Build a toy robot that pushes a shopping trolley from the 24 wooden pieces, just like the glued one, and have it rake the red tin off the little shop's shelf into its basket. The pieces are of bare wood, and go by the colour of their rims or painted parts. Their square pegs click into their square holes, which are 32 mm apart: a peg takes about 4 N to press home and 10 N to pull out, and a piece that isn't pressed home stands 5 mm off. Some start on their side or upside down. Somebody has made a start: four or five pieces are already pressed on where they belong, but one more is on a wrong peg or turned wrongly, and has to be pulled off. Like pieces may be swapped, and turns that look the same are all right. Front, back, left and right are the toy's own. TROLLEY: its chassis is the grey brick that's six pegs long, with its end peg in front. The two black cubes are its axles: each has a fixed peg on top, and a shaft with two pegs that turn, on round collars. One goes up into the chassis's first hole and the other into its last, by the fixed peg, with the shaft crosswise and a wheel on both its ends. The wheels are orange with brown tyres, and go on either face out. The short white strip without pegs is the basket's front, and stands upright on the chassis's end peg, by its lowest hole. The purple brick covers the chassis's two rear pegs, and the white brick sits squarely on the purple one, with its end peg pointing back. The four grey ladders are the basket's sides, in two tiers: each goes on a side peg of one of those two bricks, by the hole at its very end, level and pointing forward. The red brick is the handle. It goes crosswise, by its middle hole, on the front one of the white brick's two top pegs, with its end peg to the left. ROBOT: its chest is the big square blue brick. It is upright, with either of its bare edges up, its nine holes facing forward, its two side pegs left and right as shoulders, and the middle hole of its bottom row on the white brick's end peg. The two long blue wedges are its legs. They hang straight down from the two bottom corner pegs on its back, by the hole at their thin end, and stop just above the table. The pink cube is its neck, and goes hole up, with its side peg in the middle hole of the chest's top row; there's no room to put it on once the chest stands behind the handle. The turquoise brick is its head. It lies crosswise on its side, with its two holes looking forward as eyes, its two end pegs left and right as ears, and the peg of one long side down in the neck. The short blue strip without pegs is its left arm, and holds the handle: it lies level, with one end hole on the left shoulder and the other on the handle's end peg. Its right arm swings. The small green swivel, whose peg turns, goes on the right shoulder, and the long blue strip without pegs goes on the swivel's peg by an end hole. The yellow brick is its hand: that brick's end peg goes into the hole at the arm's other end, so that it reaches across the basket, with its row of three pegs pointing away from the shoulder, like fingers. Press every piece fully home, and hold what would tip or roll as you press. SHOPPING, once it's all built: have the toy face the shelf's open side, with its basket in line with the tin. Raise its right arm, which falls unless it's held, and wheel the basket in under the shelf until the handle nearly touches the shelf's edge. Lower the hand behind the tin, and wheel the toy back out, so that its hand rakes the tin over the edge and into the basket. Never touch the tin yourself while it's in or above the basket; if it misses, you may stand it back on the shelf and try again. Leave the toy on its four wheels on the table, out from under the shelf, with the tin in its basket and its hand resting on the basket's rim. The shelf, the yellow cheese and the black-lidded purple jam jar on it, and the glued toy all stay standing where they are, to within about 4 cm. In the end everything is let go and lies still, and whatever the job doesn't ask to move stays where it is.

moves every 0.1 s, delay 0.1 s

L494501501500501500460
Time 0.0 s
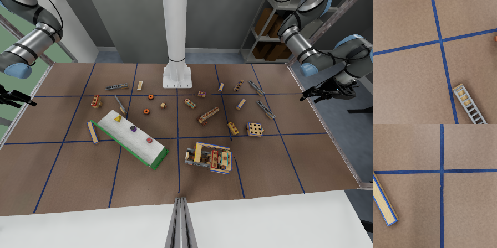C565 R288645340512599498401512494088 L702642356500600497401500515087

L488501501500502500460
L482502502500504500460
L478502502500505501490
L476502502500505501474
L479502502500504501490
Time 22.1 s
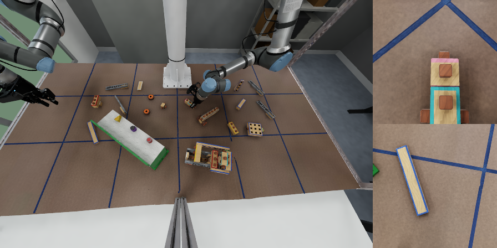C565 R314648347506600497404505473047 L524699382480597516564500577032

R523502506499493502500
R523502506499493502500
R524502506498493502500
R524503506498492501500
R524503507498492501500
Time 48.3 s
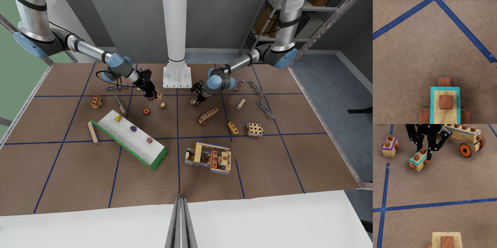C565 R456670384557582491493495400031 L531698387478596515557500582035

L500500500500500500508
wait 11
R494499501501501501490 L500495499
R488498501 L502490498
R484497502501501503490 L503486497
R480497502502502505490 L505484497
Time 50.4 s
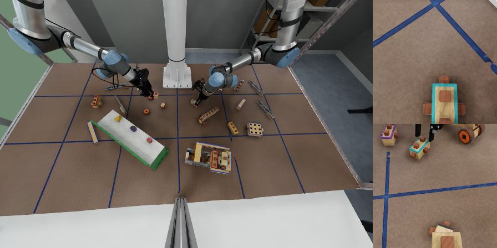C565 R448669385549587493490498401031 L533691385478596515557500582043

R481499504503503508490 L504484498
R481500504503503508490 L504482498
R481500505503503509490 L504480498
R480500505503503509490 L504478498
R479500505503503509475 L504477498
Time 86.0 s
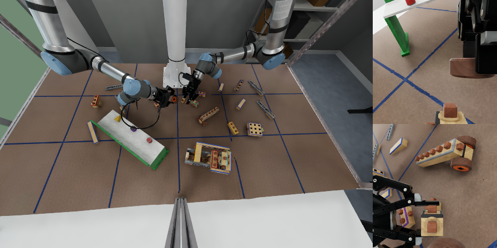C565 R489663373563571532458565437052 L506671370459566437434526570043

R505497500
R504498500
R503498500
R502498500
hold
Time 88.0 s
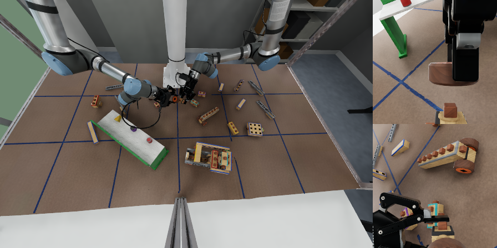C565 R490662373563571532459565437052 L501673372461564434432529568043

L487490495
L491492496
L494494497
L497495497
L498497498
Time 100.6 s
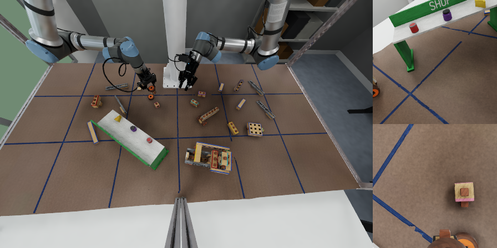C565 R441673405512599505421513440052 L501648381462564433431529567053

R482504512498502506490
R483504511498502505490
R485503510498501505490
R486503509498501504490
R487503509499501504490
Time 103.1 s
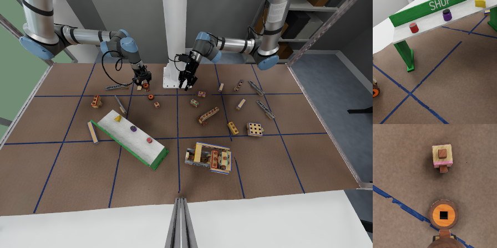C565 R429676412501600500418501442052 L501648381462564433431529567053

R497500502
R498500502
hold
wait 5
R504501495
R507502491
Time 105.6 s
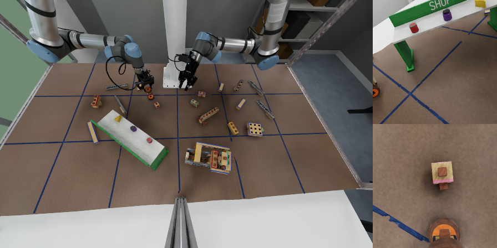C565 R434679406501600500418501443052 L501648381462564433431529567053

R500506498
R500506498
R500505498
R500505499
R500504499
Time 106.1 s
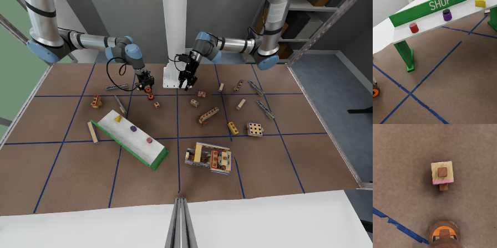C565 R434681406501600500418501443052 L501648381462564433431529567053

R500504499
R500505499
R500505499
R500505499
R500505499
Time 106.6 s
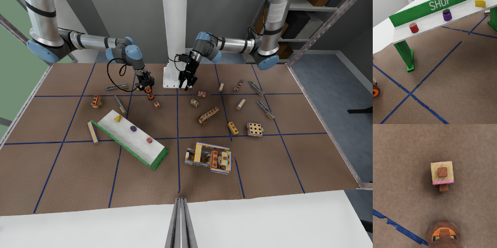C565 R434682406501600500418501443052 L501648381462564433431529567053

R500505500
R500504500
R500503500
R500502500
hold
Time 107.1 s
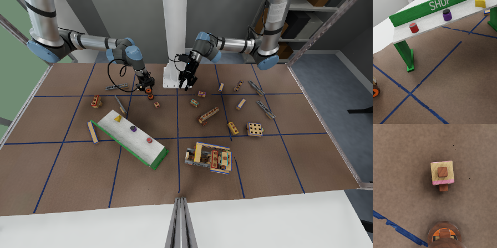C565 R434683406501600500418500443052 L501648381462564433431529567053

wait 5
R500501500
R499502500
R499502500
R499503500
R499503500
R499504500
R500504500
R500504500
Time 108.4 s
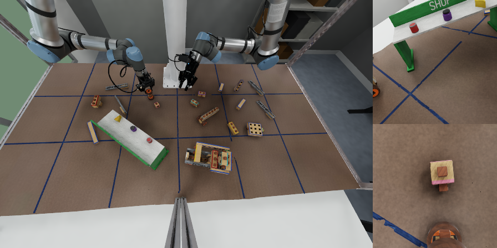C565 R434684406500600500418500443052 L501648381462564433431529567053

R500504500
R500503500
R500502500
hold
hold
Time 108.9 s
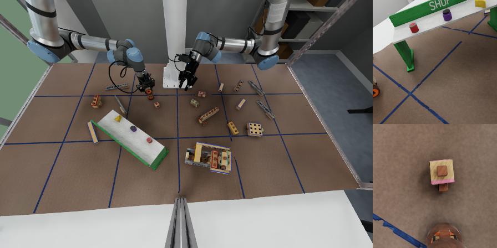C565 R434685406501600500418500443052 L501648381462564433431529567053

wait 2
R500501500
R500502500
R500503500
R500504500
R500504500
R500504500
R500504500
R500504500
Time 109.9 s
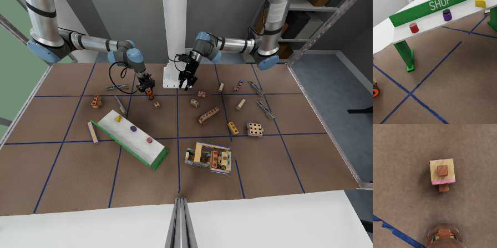C565 R434686406501600500418500443052 L501648381462564433431529567053

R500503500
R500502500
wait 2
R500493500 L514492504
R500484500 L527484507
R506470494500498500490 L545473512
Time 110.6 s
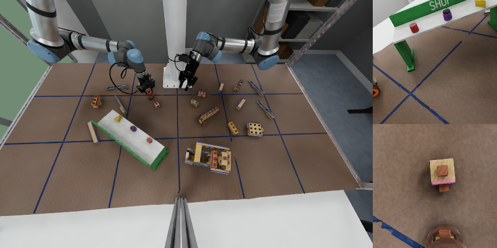C565 R434687406500600500418500443052 L503647381462564433432529567053

R513458488500495500490 L560464516
R517462484500495500490 L555467515
R519469483500495500490 L546472512
R519477483500495499490 L535478509
R518483483500496499490 L528482507
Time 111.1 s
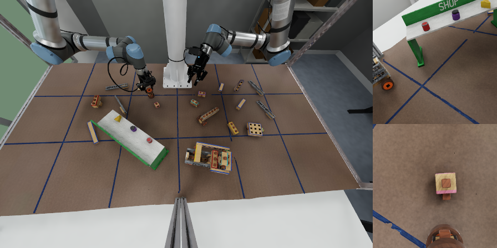C565 R438677402500600500421500439052 L518638385462564433432529567053

R518487483500496499490 L524485506
R517489483500496500490 L522486506
R517491483500496500490 L521487505
R516492485500497500490 L518488505
R516493485500497500490 L516489504
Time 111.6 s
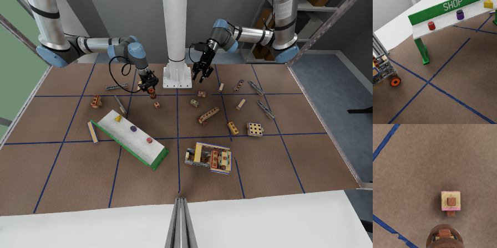C565 R443673397501600500423501436052 L525634387462564433432529567053

R516494484 L514490504
R517494484500497500490 L513491504
R517495483500497500490 L513491503
R518495483500497500490 L513491503
R518495483500497500490 L513492503
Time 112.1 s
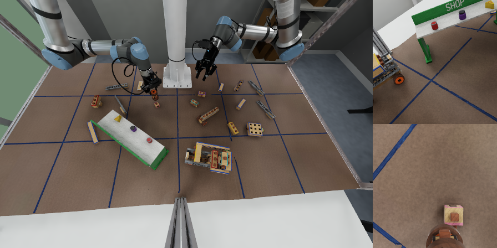C565 R448672393501600500425501434052 L529632388462564433432529567053

R518495482500497501490 L513492503
R516495484500497501490 L511492503
R516496483500497500490 L508494502
R516496484 L505496502
R517497483500497500490 L503497501
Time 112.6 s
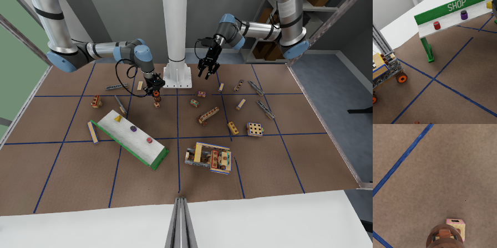C565 R453671388501600500427501431052 L532630389462564433432529567053

R518497483500497500490 L502498501
R518497482500497500490 L501499500
R518497482500497500490
R518497482500497500490
R517497484
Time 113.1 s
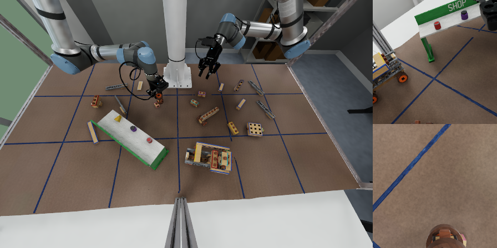C565 R459670383501600500430501429052 L533629389462564433432529567053

R517497484500497500490
R517498484
R517498483500497500490
R518499482
R518499482500497500490
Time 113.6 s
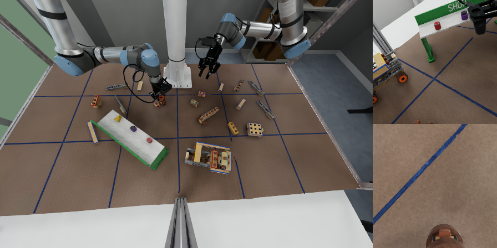C565 R464670378501600500432501427052 L533629389462564433431529567053

R518499482500497500490
R518498482500497500490
R517498484
R517498484500497500490
R517499484
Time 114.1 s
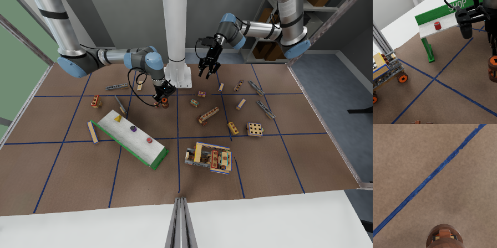C565 R469670373501600500434501425052 L533629389462564433431529567053

R517500483500497500490
R518500482500497500490
R518500482500497500490
R519499482500497500490
R519499482500497500490
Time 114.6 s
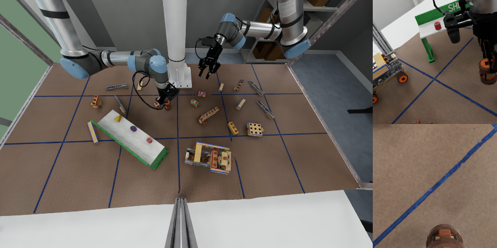C565 R475670369501600500436501423052 L533629389462564433431529567053

R517499484
R517500483500497500490
R517500483
R518501483500497500490
R518501483500497500490
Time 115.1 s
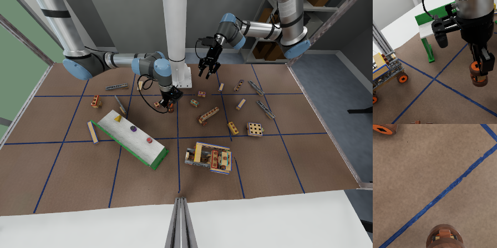C565 R480671364501600500438501421052 L533629389462564433431529567053

R518501482500497500490
R518501482500497500490
R519501482500497500490
R517500483500497500490
R517501483499497500490
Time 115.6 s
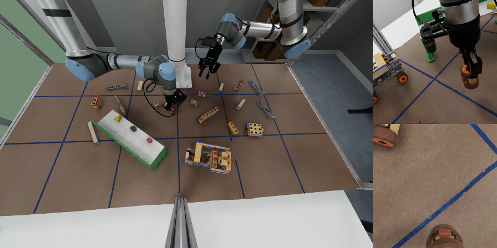C565 R485672359500600501441501419052 L533629389462564433431529567053

R517502483499497500490
R518502483500497500490
R518503483500497500490
R518503482500497499490
R518503482500497499490
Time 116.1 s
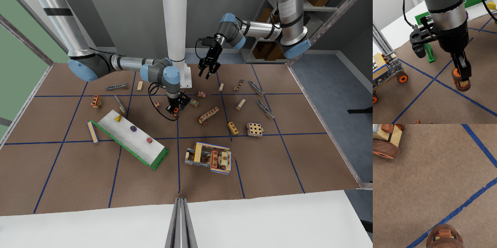C565 R491673354500600500444500417052 L533629389462564433431529567053

R519503482500497499490
R517503484500497500490
R517504484500497500490
R516505484500497500490
R517507484500496500490
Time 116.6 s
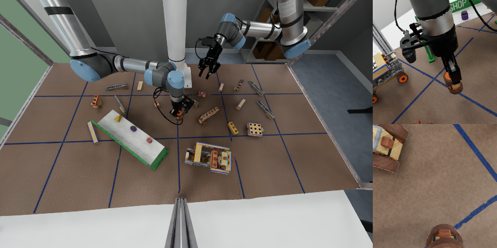C565 R495674350500600501446501416052 L533629389462564433431529567053

R517507484500496500490
R517508484500496500490
R516507485500497500490
R515507485500497500490
R512505488
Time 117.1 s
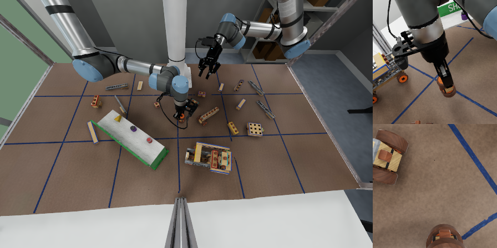C565 R500677345500600501450501414052 L533629389462564433431529567053

R509506490
R507507492499498499490
R506508493
R506508493499498499490
R506508494500498500490
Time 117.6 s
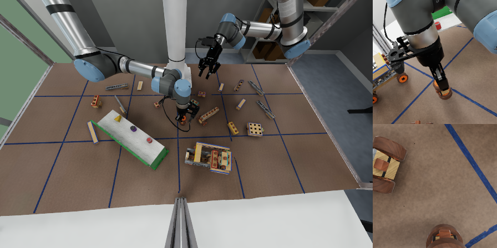C565 R502680343501600500451500413052 L533629389462564433431529567053

R505508495
R505507496500498500490
R504505497
R503505498
R503505499
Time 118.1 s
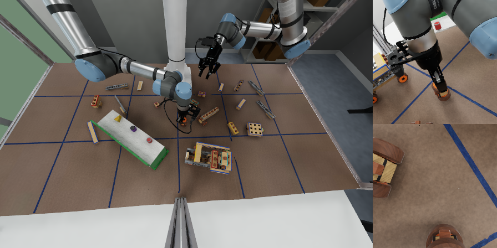C565 R503682342500600500453500412052 L533629389462564433431529567053

R502505500
R502505500
R502504500
R501504500
R501503500
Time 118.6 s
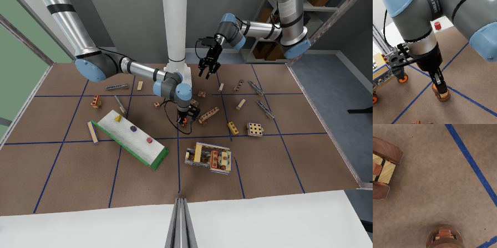C565 R503684341501600500453500412052 L533629389462564433431529567053

R501503501
R501503501
R501503501
R501504500
R501504500
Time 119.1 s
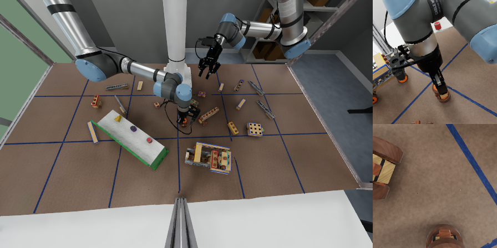C565 R504685342501600500453500412052 L533629389462564433431529567053

R500504500
R501504500
R501503500
R501503500
R501502500
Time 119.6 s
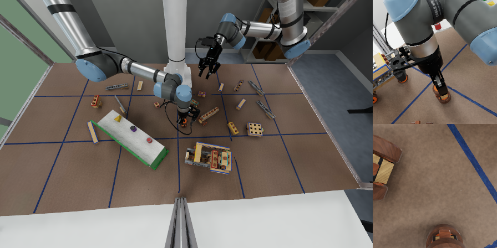C565 R504687341501600500453500412052 L533629389462564433431529567053

hold
R501500500500500500514
R501500501500500500511
R501500501500500500511
R501499501500500500511
